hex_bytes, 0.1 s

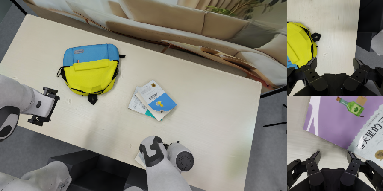R 152 987 -50, 0 99 10, -99 -1 17, 64. L -374 701 115, 0 100 0, -30 0 -95, 85. Camera 1003, 0 97 24, 100 0 0

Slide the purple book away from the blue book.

8287FC7FB80080181C3F4800800800800800800000
